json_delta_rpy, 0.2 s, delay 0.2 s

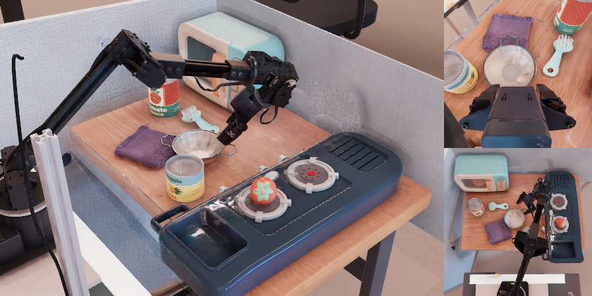R 374 -43 64, -35 53 -77, 84 54 -2, 51. Camera -195 -722 648, 52 63 -58, 77 -63 0

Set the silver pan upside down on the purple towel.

{"arm": {"position": {"x": -1.1, "y": -6.3, "z": 0.6}, "rotation": {"roll": 1.9, "pitch": 0.6, "yaw": 1.7}}}
